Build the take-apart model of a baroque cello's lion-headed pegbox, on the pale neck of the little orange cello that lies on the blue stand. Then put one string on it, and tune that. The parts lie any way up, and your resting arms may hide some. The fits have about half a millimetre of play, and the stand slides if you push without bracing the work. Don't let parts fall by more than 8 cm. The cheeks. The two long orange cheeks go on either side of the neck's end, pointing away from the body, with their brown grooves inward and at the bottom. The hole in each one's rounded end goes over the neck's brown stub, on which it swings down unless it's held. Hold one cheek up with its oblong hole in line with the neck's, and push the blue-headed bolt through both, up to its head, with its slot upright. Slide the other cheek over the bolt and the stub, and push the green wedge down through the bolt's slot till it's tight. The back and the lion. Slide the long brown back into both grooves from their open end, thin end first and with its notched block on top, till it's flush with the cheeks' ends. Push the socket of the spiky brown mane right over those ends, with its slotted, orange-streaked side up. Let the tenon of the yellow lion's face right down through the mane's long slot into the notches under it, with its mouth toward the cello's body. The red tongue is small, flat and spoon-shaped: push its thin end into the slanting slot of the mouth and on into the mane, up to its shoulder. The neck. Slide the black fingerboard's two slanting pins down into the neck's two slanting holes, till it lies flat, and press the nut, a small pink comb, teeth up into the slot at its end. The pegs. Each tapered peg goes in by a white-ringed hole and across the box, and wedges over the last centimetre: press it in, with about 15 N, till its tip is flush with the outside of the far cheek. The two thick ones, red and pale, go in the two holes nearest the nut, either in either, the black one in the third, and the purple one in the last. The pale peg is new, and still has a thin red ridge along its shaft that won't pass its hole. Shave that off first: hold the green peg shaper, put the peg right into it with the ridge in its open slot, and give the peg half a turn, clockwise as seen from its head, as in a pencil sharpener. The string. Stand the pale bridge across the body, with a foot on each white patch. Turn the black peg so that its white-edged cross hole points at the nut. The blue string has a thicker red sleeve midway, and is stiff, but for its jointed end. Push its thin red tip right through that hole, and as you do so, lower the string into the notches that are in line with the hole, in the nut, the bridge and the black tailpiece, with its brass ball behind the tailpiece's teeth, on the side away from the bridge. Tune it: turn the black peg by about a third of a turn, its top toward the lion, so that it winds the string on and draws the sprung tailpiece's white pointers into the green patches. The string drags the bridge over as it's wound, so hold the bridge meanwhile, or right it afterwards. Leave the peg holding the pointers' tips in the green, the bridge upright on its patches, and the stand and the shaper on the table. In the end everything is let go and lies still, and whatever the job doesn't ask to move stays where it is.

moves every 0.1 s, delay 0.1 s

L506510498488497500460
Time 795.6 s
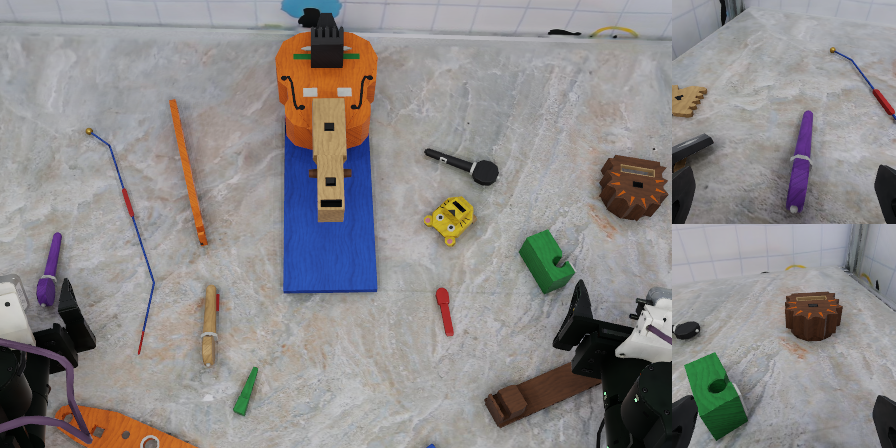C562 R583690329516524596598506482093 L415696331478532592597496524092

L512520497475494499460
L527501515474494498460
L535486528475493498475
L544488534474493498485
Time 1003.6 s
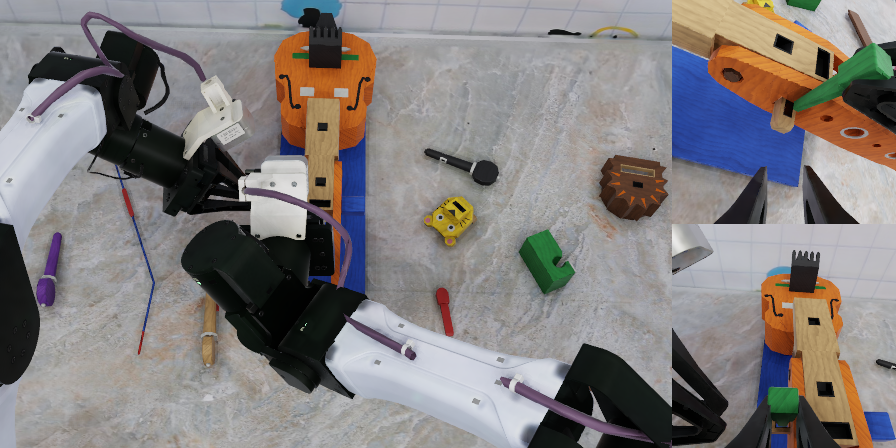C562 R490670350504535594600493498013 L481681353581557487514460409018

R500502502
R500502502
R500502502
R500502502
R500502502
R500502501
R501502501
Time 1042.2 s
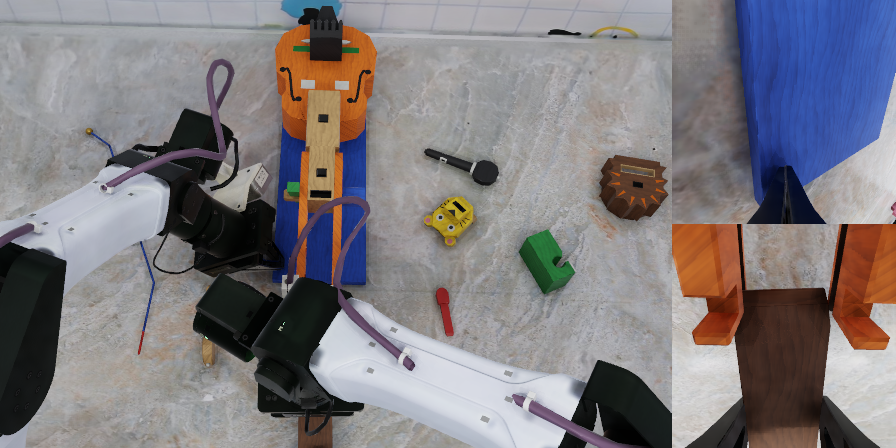C562 R497697302503600509600497501036 L487707345561580500580439498000

R498497522509504502490 L449577445476498531500
R498497522509504502490 L449577445476498531500
R498497522509504502490 L449577445475498531500
R498497522509504502490 L449579445475498531500
R498497522509504502490 L449578445475498531500
R498497522509504502490 L449577445475498531500
R498497521509504502490 L449577445475498531500
R498498519509504502490 L449577445475498531500
R498498517509504502490 L449577445476498531500
R498498516509504502490 L449577445476498531500
R498499514509504502490 L449577445475498531500
R498499513509504502490 L449579445475498531500
R498499511509504503490 L449578445475498531500
R498499510509504503490 L449577445475498531500
R498500508509504503490 L449577445475498531500
R499500507509503502490 L449577445475498531500
R499500505509503502490 L449577445476498531500
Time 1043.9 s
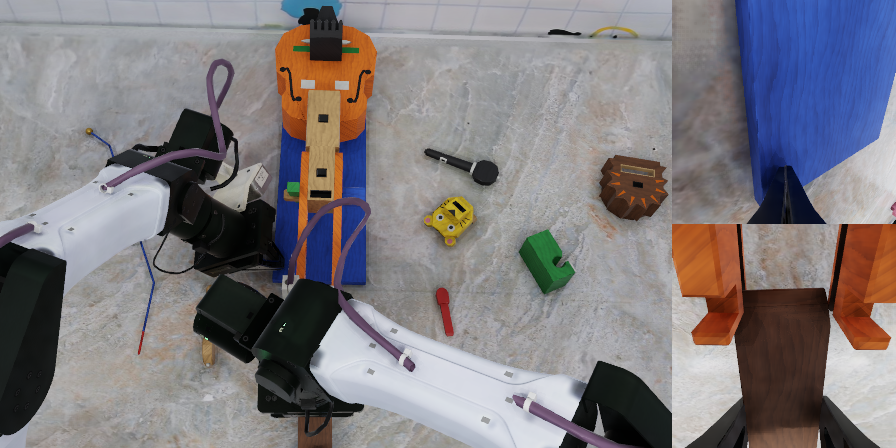C562 R497698302503599511600497500036 L487707345561580500580439498000

R499500503508503502490 L449577445476498531500
R499499502507503502490 L449577445475498531500
R499499500506503503490 L449578445475498531500
R499499501507503503490 L449578445475498531500
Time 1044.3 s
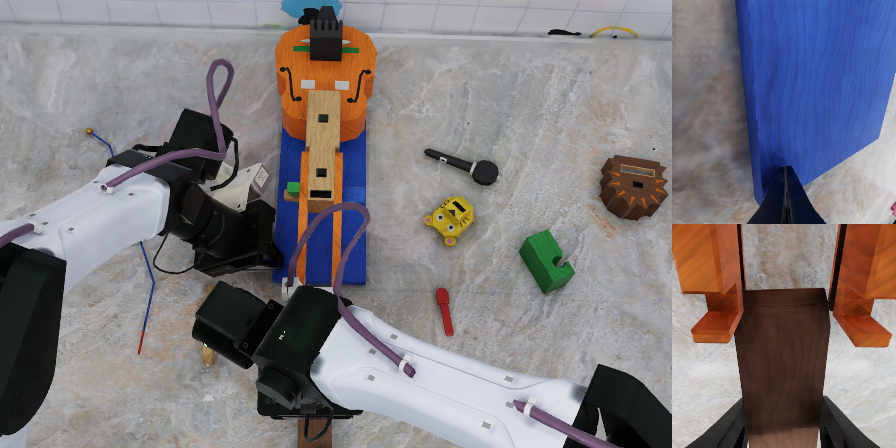C562 R497698302503599513600497500036 L487707345561580500580439498000

R499498501507502503490 L449577445475498531500
R499496508509503503490 L449577445475498531500
R499494515510504503490 L449577445475498531500
R498492520511504504490 L449577445476498531500
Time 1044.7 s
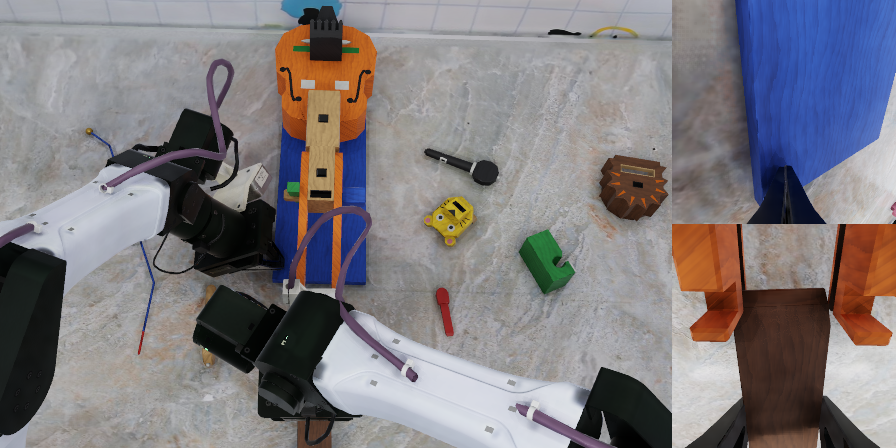C562 R497698302502599514600498500036 L487707345561580500580439498000

R497490524513504504490 L449577445475498531500
R497489529513504504490 L449578445475498531500
R497488533513504504490 L449578445475498531500
R497487537513504504490 L449577445476498531500
R497486540513505504490 L449577445476498531500
R497485543514505505490 L449578445475498531500
R496486545515506504490 L449578445475498531500
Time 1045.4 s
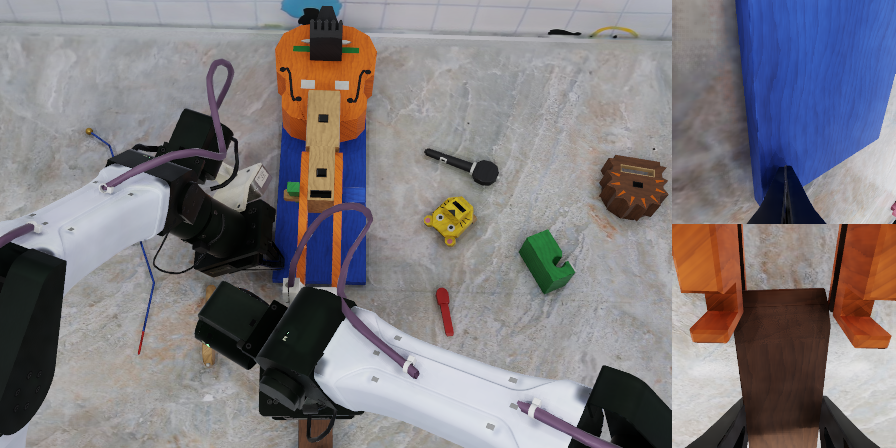C562 R497698302502599512600498501036 L487707345561580500580439498000

R496486545516507504490 L449578445475498531500
R496486545517507504490 L449577445475498531500
R496489537515506504490 L449578445475498531500
R497492530512505503490 L449577445475498531500
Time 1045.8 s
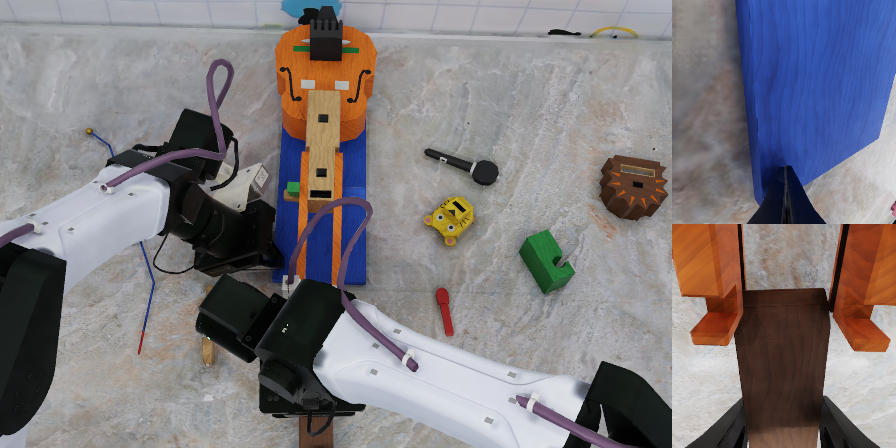C562 R497697302502599510600498502036 L487707345561580500580439498000

R496492531513505503490 L449577445476498531500
R496492532514505503490 L449577445476498531500
R497494527511504502490 L449577445475498531500
R499495522508504502490 L449579445475498531500
R499495522508504502490 L449578445475498531500
R499495522509504502490 L449577445475498531500
R499495522509504502490 L449577445476498531500
R499495522509504502490 L449577445475498531500
R499495522509504502490 L449578445475498531500
R499495522509504502490 L449578445475498531500
R499496522509504502490 L449577445476498531500
R499496522509504502490 L449577445476498531500
R499495522509504502490 L449578445475498531500
R499495522509504502490 L449579445475498531500
R498496521509504502490 L449578445475498531500
R498496519509504502490 L449577445476498531500
R498497517509504502490 L449577445476498531500
R498497516509504502490 L449578445475498531500
R498497514509504502490 L449579445475498531500
R499498512509504502490 L449578445475498531500
R499498511509504502490 L449577445476498531500
R499499509509505502490 L449577445476498531500
R499499507509505502490 L449578445475498531500
R499499506509504502490 L449579445475498531500
R499499504508504502490 L449578445475498531500
R499500503507504502490 L449577445476498531500
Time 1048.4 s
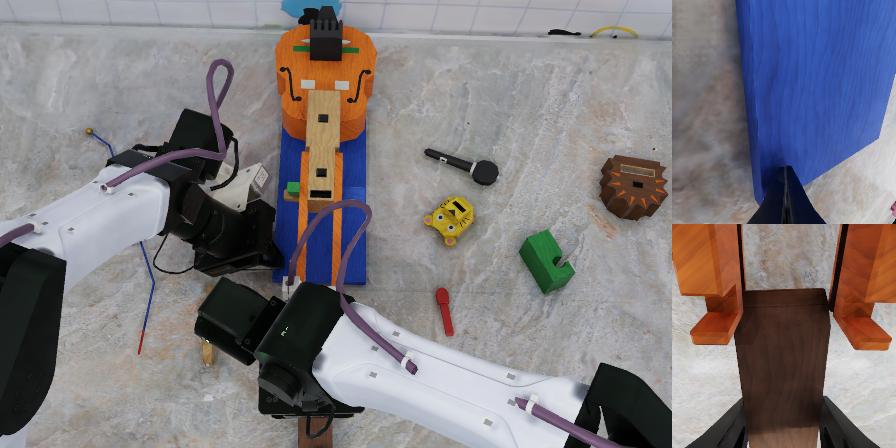C562 R497698302502599512600498501036 L487707345561580500580439498000

R500500501507503502490 L449577445476498531500
R500500500507503502490 L449578445475498531500
R500498504508503502490 L448578445475498531500
R500497508508504502490 L449578445475498531500
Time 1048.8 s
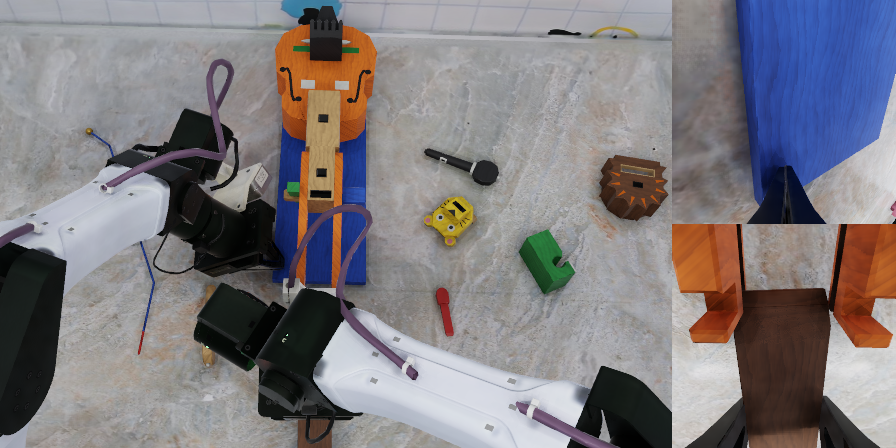C562 R497698302502599514600498500036 L487707345561580500580439498000

R499495514510504503490 L449577445476498531500
R498493519512505504490 L449578445475498531500
R497491524514505504490 L449578445475498531500
R497489529516505505490 L449578445475498531500
R497487534516505505490 L449577445476498531500
R497486538517505505490 L449577445476498531500
R497485542516505505490 L449578445475498531500
R497484546516505505490 L449579445475498531500
R496483548517506505490 L449578445475498531500
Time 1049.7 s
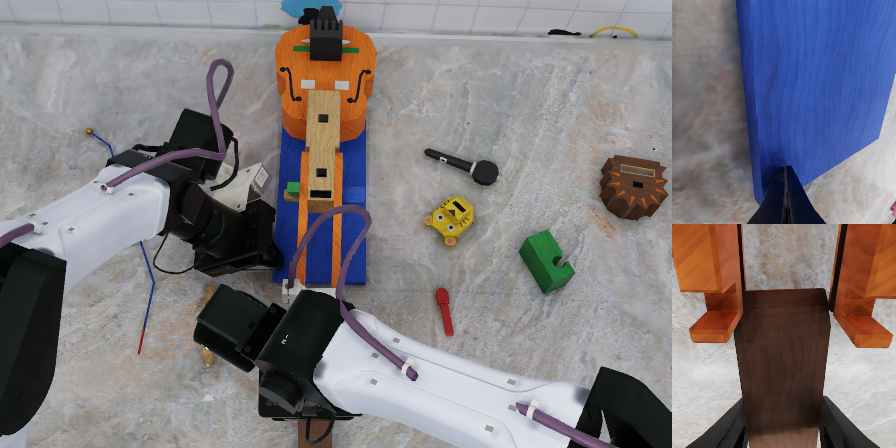C562 R497698302502599513600498501036 L487707345561580500580439498000

R495483551517507506490 L449577445476498531500
R495483551519508505490 L449577445476498531500
R495484551519508505490 L449578445475498531500
R496487543517507504490 L449579445475498531500
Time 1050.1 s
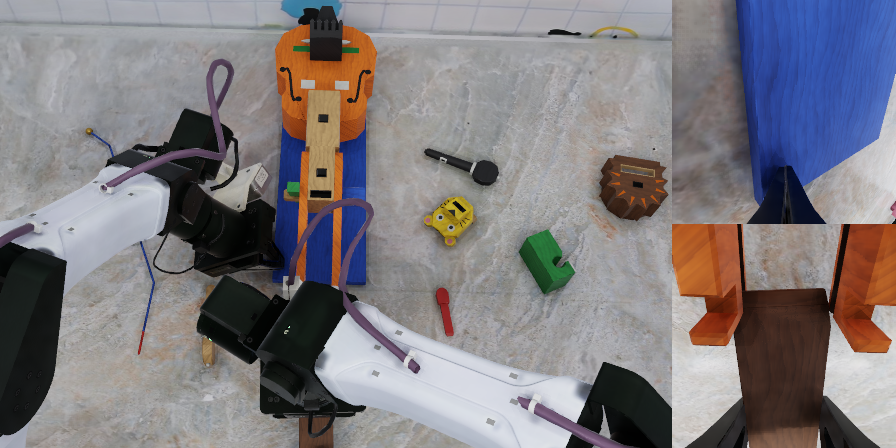C562 R497698302502599510600498502036 L487707345561580500580439498000

R496490535514506504490 L449578445475498531500
R496490536515506504490 L449577445476498531500
R495489538516506504490 L449577445476498531500
R497493530512505503490 L449578445475498531500
R499496521508504501490 L449579445475498531500
R499496521508504501490 L449578445475498531500
R499495522509504501490 L449577445476498531500
R499496522509504502490 L449577445476498531500
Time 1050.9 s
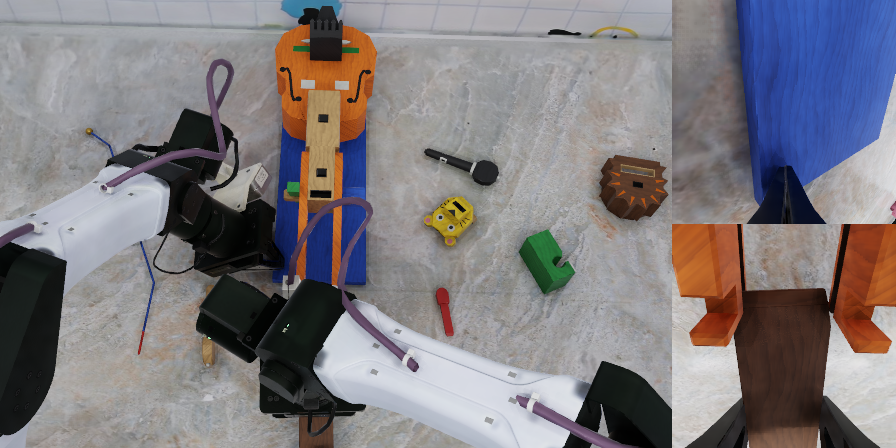C562 R497698302502599510600498502036 L487707345561580500580439498000

R499496522509504502490 L449578445475498531500
R499496522509504502490 L449578445475498531500
R499496522509504502490 L449578445475498531500
R499496522509504502490 L449577445476498531500
R499496522509504502490 L449577445476498531500
R499496519508504501490 L449578445475498531500
R499497516507503501490 L449578445475498531500
R499497514506503501490 L449578445475498531500
R499498512505502501490 L449577445476498531500
R499498510504502501490 L449578445476498531500
R499499507504502501490 L449578445475498531500
R499499505503501500490 L449579445475498531500
R499500503 L449578445475498531500
R499500501501500500490 L449577445476499531500
R499501499 L449577445476498531500
R498501498 L449578445476498531500
R497501497 L449578445475498531500
R496502498504502501490 L449579445475498531500
R495502498506504502490 L449578445475498531500
R497503495508504502490 L449577445476499531500
R499504492508504501490 L449577445476499531500
R500503493507503502490 L449578445476498531500
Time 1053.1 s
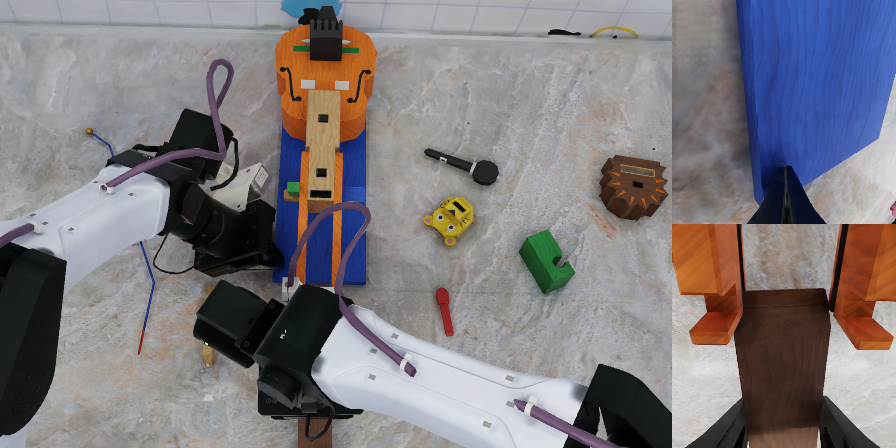C562 R497698302503599515600497500036 L487707345561580500580439498000

R499502493504503502490 L449578445475498531500
R499501492502502502490 L449578445475498531500
R500501492 L449578445475498531500
R501501492 L449577445476499531500
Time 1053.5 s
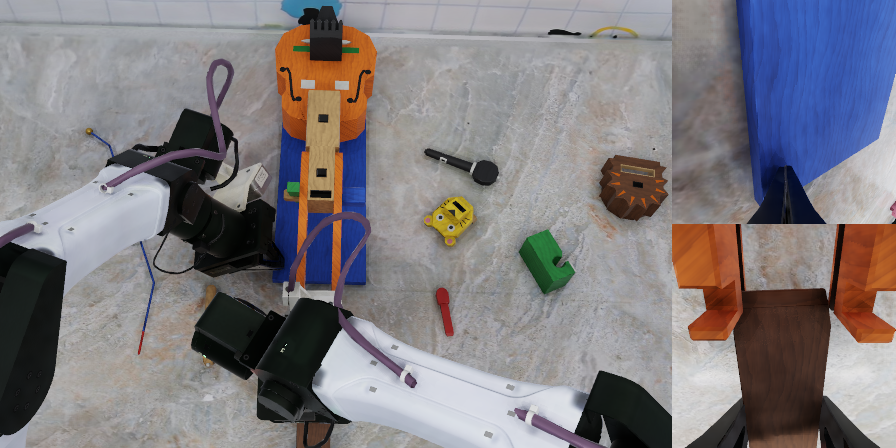C562 R497699302503599517600498498036 L487707345561580500580439498000

R501501492 L449577445476499531500
R500500493 L449578445476499531500
R500500494 L449578445475498531500
R501499495 L449578445475498531500
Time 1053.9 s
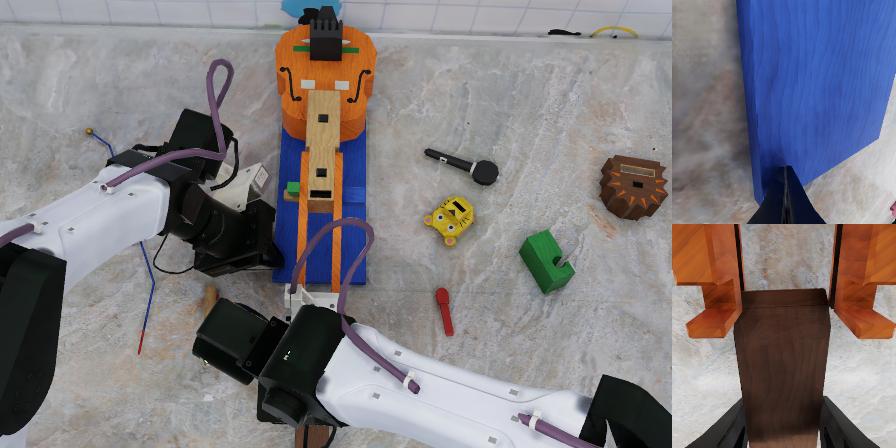C562 R497699302501598519600500497036 L487707345561580500580439498000

R502499495 L449578445476499531500
R502499495 L449577445476499531500
R502499496 L449577445476499531500
R502499496 L449578445475498531500
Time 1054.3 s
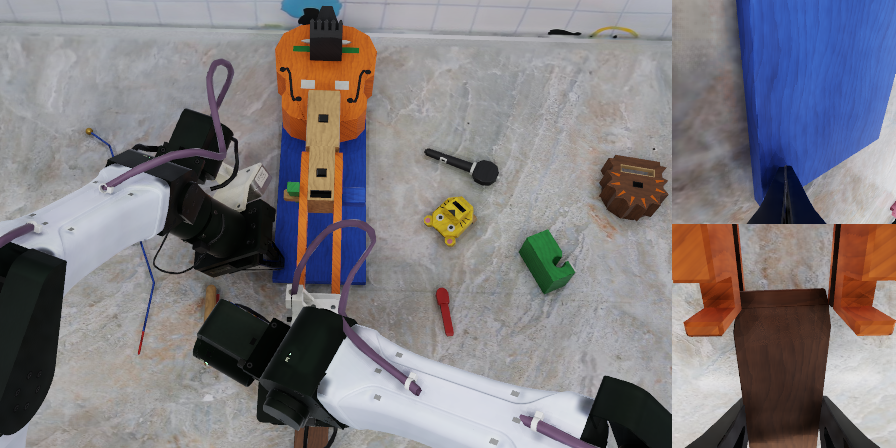C562 R497699302501598520600500496036 L487707345561580500580439498000

R502499496 L449578445475498531500
R502499497 L449578445475499531500
R502499497 L449577445476499531500
R502499498 L449577445476499531500
R501499498 L449576445476499531500
R501499498 L449578445475498531500
R501499499 L449578445475498531500
L449578445476499531500
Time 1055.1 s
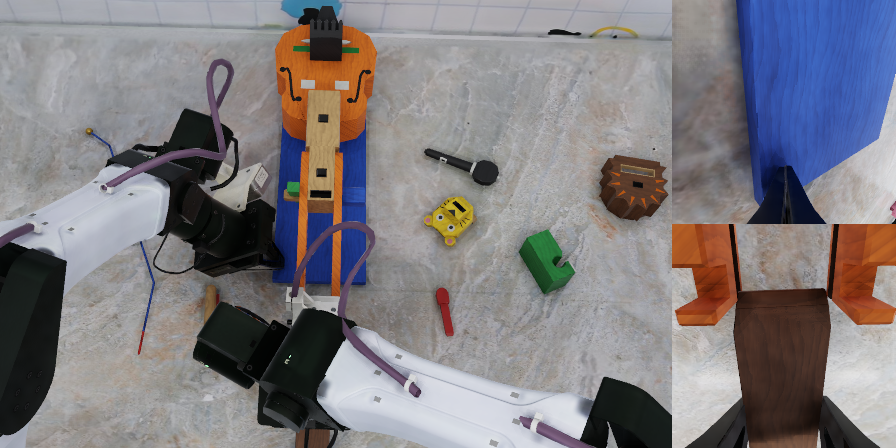C562 R497699301501598519600499497036 L487707345561580500580439498000

L449577445476499531500
L449577445476499531500
L449578445476499531500
L468557461483499519500
L487536478489500507500
L495518486494501502500
L503502493498502497500
L497490497499501497500
L491477500500500498500
L493466494503499491500
L497455488507499484500
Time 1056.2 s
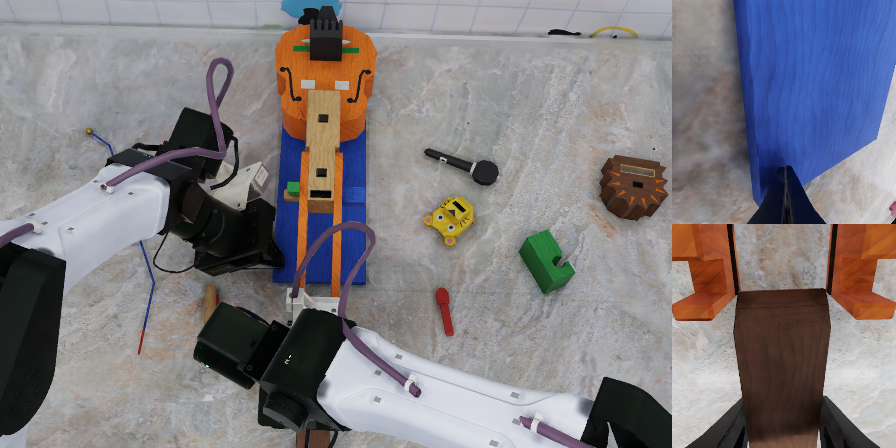C562 R497699301501598518600499497036 L487705345562578500578438498000

L495451461507500474500
L495451441508501466500
L494457428506503464500
L495461427506504465500
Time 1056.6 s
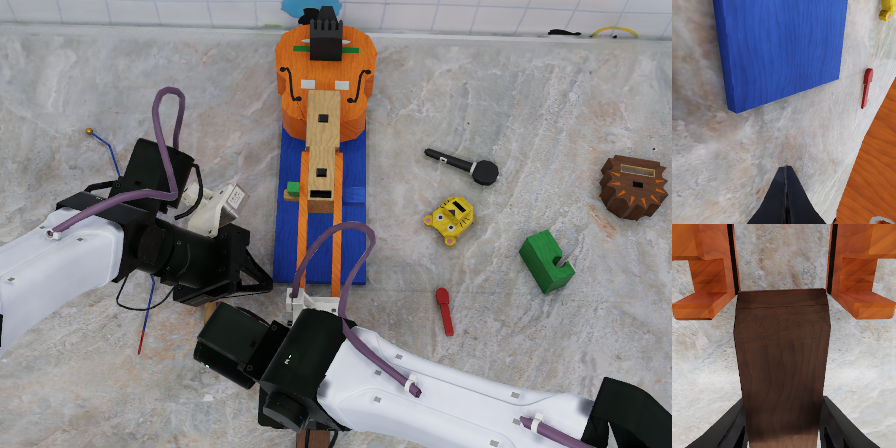C562 R497699301501598518600499497036 L483697327577564502564423498000

L496466438506504469500
L495470444505505473500
L495477459505504480500
L495484468503503485500
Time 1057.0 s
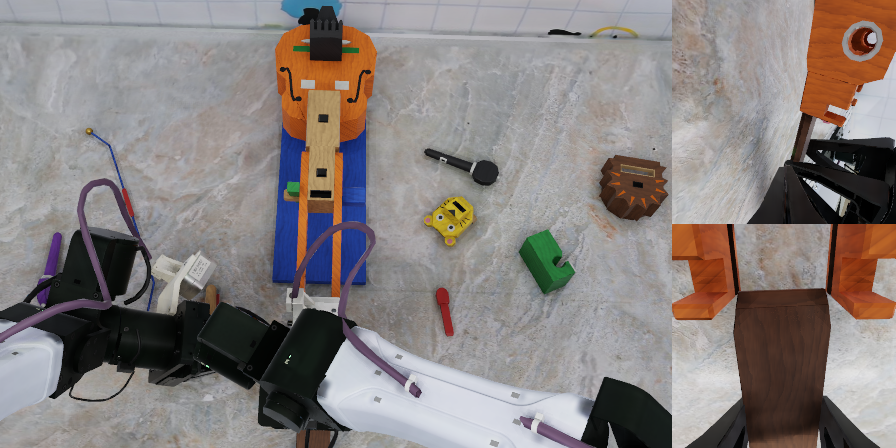C562 R497699301501598518600499497036 L481692308589545501545411496000

L497488480503502490500
L498490488502501493500
L498490494502501494500
L498491494502501495500
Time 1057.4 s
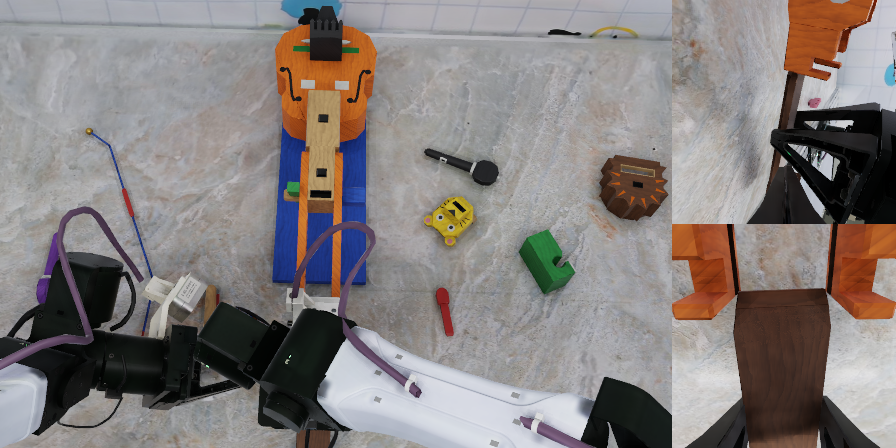C562 R497699301501598518600499497036 L481691305591541501541409495000

L498492494502501495500
L498493494502501495500
L498494495501501496500
L499496497
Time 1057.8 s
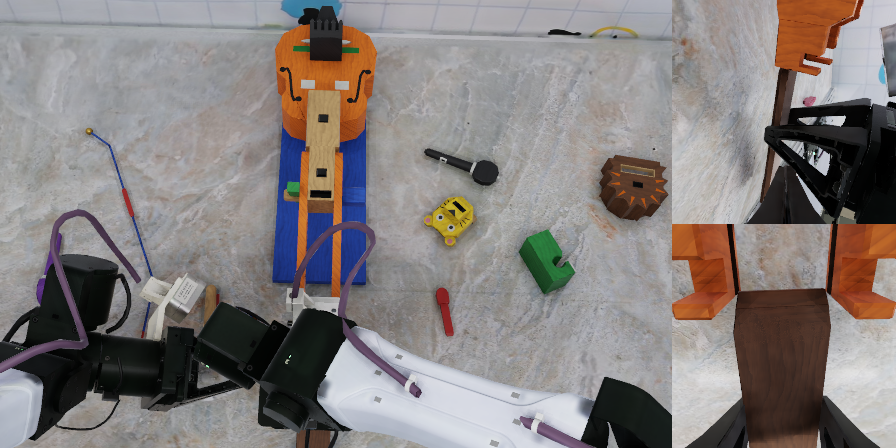C562 R497699301501598518600499497036 L480689304593537501537407493000

L500498498
hold
hold
hold
